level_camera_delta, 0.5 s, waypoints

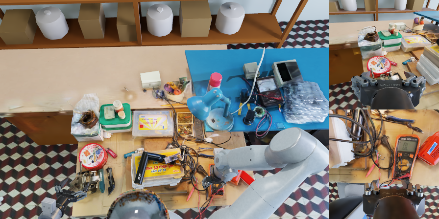R 238 1246 268, -5 99 -14, 100 6 5, 68. L -385 1163 281, 18 59 79, 98 -3 -21, 101. Camera 1363, 1 87 49, 100 -1 0

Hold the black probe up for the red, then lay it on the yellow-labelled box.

R498517499500500500501
